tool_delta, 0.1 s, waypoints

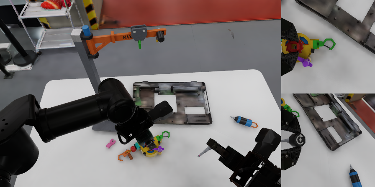R 235 713 249, -13 75 64, 79 47 -39, 30. L -2 765 287, 20 97 12, 49 0 -87, 23. Camera 845, -4 82 56, 100 5 0

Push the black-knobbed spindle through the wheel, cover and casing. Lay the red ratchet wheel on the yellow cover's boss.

R494485496504502489470 L500500500500501499477
